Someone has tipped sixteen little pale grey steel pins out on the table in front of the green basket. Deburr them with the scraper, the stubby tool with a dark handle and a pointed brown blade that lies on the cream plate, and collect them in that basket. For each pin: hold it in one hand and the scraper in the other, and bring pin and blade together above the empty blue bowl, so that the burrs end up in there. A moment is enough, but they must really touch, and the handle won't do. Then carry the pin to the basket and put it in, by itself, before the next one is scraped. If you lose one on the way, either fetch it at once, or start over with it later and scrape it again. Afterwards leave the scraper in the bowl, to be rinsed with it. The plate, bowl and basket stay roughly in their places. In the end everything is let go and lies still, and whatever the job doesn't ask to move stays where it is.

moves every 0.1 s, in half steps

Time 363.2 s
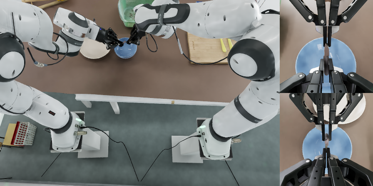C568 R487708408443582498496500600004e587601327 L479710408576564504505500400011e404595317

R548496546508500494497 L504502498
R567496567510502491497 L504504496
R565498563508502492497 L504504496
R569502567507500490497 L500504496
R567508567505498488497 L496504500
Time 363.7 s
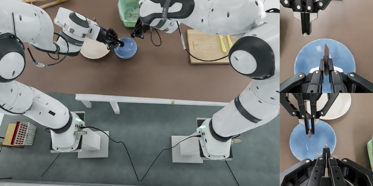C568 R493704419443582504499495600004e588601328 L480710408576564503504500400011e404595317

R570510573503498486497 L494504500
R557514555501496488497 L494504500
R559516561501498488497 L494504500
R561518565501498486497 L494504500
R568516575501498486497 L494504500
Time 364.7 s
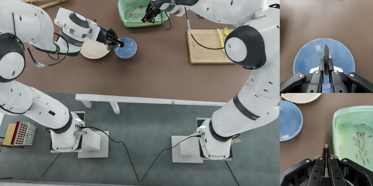C568 R508701443448585510500488599004e590605337 L480711408576564503504500400011e404595317

R561518561499498486497 L496502504
R564518567501498486497 L496502504
R570516575501498486497 L496502504
R559518557501498486497 L496502504
R561520561501498486497
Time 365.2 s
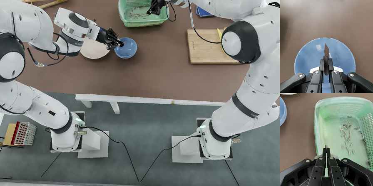C568 R516700456450586513501486599004e590608343 L479711408576564504505500400011e404595317

R563520565501498486497
R570518575501498484497
R561520557499496486497
R553536561499498486497
R548552568501498484497
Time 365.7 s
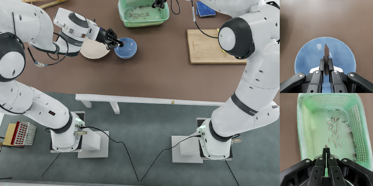C568 R522700467452586516502483599004e591612349 L479711408576565504505499400011e404595317

R546562574501498484497
R529582567501498484497
R515598555501498484497
R504604544503498484497
R504586532503500484497
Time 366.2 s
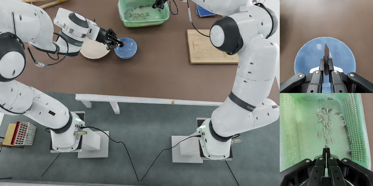C568 R523712477455588517501482598004e589621357 L479711408576564503505499400011e404595317

R499576524505500484497
R501562518505500484497
R507556516505500484497
R511552513503502484497
R515548513503502484497
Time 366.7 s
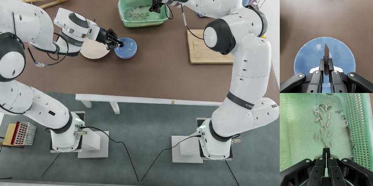C568 R519720480456588519500479598004e586627361 L479711408576564503505499400011e404595317

R519538511501502486497
R518536509501504486497
R518536509503504484497
R516538509503504484497
R514540507503504484497
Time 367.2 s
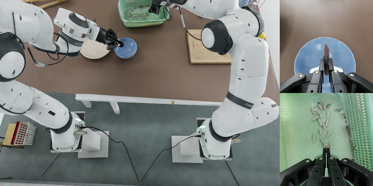C568 R518723481458588521501477597004e585629362 L479711408576564503505500400011e404595317

R514538507503502484497
R518534507503502484517
R522528505501502486517
R522524505501502486517
R524522505501502486506
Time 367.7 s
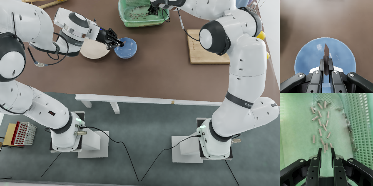C568 R517725481459589522500476597021e583630362 L479711408576564504505500400011e404595317

R524522505501502486500
R524522503501502488500
R522522503499502488500
R522522503499502488500
R522522501499502488500
R522522501499502488500
R522522501499502488500
R522522501499502488500
R522522501499502488500
R520520501499502488500
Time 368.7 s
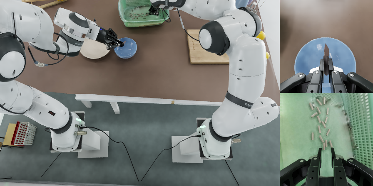C568 R519726482462590522500476597021e583630363 L479711408576564504505500400011e404595317

R512514499500502492500
R506508498
hold
R504500500
R504500500
R504500500
R504500500
R504500500
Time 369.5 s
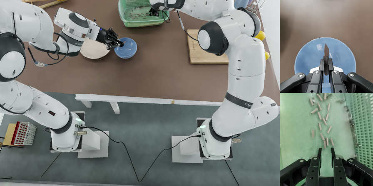C568 R520728482464591522500476597021e582631363 L479711408576564504505500400011e404595317

hold
hold
hold
hold
R512472491496504498500 L502506500501500514490
R523444485494508496500 L502514500499500528490
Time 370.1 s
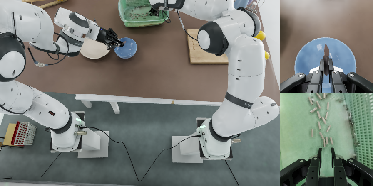C568 R521727482465591523502476597021e582630362 L479711408575566504505500400011e404595317

R523440483492508496500 L500516500500500530490
R529422472490506497505 L502516500498500536490
R534414466490508495505 L500518500498500538490
R536414462490508495505 L496520502498498540490
R542416452488508495500 L498520504498498540490
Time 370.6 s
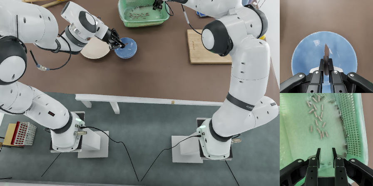C568 R525715482468592522507479598026e584625359 L480714408563578502504500400011e406595317

R547420442488508495500 L498522506498498540490
R549428437488508495500 L498522508498498540490
R556438425488510495505 L499522510500496540490
R560448413488510493505 L499522510500496540490
R561458409488508493505 L499520512502496538490
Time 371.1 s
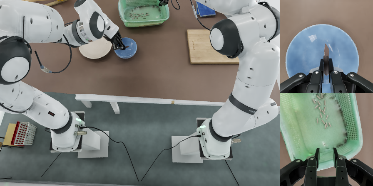C568 R533701475473594519513484598030e587616351 L480717407543590500503498400011e408596318

R563464401488508495500 L497518512502496538490
R563468397490508495500 L495518514502496540490
R563472397490510495500 L495518514502496538490
R561474395490510495505 L495518512500496540490
R557476399490510495505 L495516512500498538490
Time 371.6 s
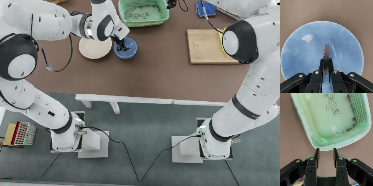C568 R545695462478596516520488597033e592606340 L481721407519598500503499400011e412597323

R549478409490508495505 L495514514500496536490
R536484426492504496500 L495510514501496528490
R529488436492504496500 L495512514503496522490
R525490445492506496500 L493512512503498518490
R521492449492506496500 L491512510503498516490
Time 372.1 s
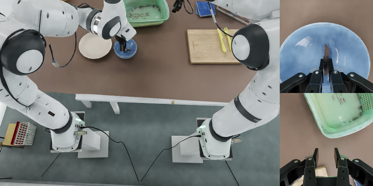C568 R551692454481597514525491597036e595601332 L481725408506600498503498400011e415598327

R520492451492506496500 L492508508503496514490
R516492457494502496500 L492504508505496512490
R514492459494504496505 L494504508505496510490
R514492459494504496505 L494504506505498510490
R514492457494506496505 L494506506504498508490
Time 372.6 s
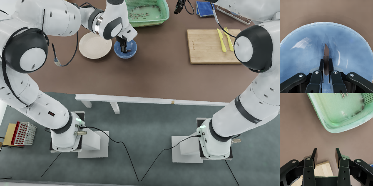C568 R553691451484598512529493596041e596600330 L481727408503600497503497400011e416599329

R514490457492506496500 L494506508504498508490
R512492461494502498500 L494504508506498508514
R508492468 L495500510506498508511
R507496472 L497498510506496506511
R505498472 L497496510506496506500
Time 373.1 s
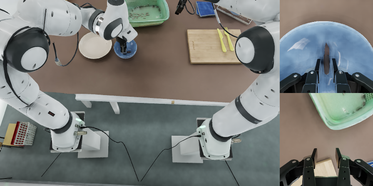C568 R555690449485598511531494595041e596600329 L481728408502600497503497400023e417599330

R505498472 L496498508506496506500
R503496474 L496498508506496506500
R503496474 L496498508506498506500
R503496474 L496498508506498506500
R503496474 L496498508506498506500
R503496474 L494498508506498506500
R503496474 L494498508506498506500
R503494476 L496498508506498506500
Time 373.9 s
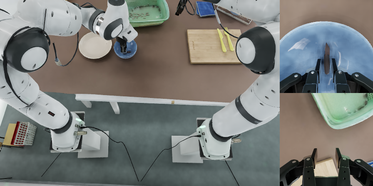C568 R555690447486598510531495595041e596599328 L481728408502600498503498400022e417599330

R503494482 L496498508504498504500
R501496490 L496498508504498504500
R502500496 L496498506504498504500
L496498506504498504500
L496498506504498504500
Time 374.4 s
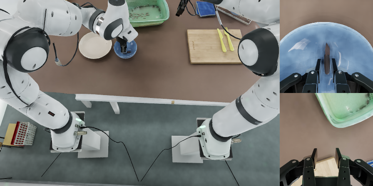C568 R555690445486598510530495595041e597598327 L481727408502600498503498400022e417599330

L494498506504496504500
L494498506504496504500
L496498506
L496498506
L496498506
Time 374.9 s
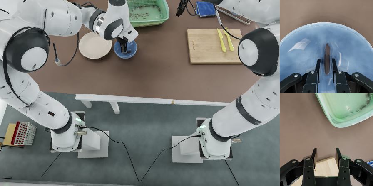C568 R555690445486598509530495595041e597598327 L481727408501600498504498400022e417599330

L494500506
L494500506
L496500506
L496500504
L496500504
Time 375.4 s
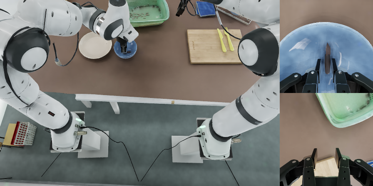C568 R555690445486598509530495595041e597598327 L481727408500600499505499400022e417599330

L496470504
L496438506
L492396504
L486362499
L456354492
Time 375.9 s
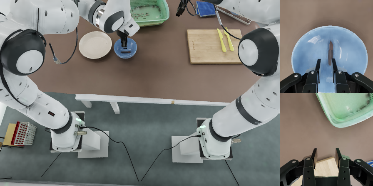C568 R555690445486599509530495595041e597598327 L482715410500600499505499400022e415598326

L427360486
L405396483
L393428481
L393454477
L393468473498504496500
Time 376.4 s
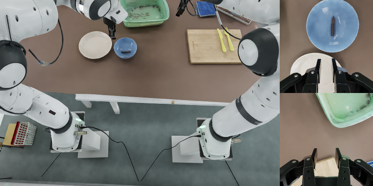C568 R555690445486599509530495595041e597598327 L466698411498600501507501400022e407595314

L400472471498504496500
L408472469498504494500
L432476469498506494500
L442478471498506494500
L451482472498504496500
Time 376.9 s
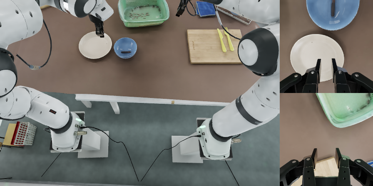C568 R555690445486599509530495595041e597598327 L453693411498600501507501400022e402595307

L455484474498504496500
L459486474498504496500
L465488476500506496500
L467490476500506496500
L469490476500506496500
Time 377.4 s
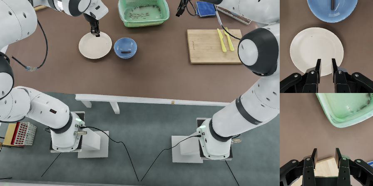C568 R555690445486599509530495595041e597598327 L448692410498600500507500400022e400595304

L469490476500504496500
L467490478500504496500
L467490478500506496500
L473492477498506496500
L479494477498506496500
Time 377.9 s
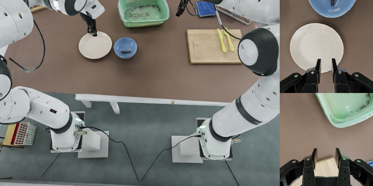C568 R555690445486599509530495595041e597598327 L445691410499600500507500400022e399595302

L483496477500506498500
L487496479
L487496479
L487496479
L487496479
L487496479
L487496481
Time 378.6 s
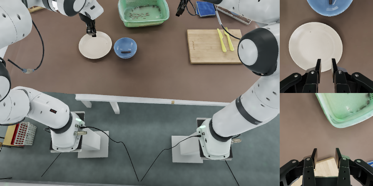C568 R555690446485598509530495595041e597599327 L444690409499600500505500400022e399595301

L491496486
L496498492
hold
L504502502
L504504504
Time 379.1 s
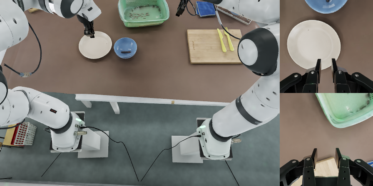C568 R555690446485598509530495595041e597599327 L442690407499600501504501400022e398595298

L506504504
L506504504
L506502504
L506502504
L506502504
L506502504
L506502504
L506502504
L506502504
L506502504
L506502504
L504502506
L504502506
L502502506
L502502506
L502502506
L502500506
L502500506
L502500506
L502500506
L502500506
L502500506
L502498506
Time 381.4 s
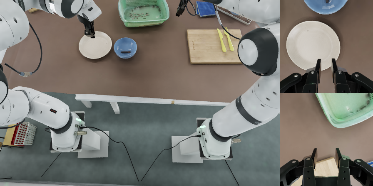C568 R555690446485598509530495595041e597599327 L443690407499600500504500400022e398595299

L502498504
hold
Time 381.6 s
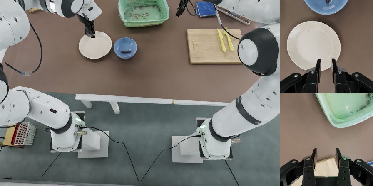C568 R555690446485598509530495595041e597599327 L443690407499600500504500400022e398595299

done
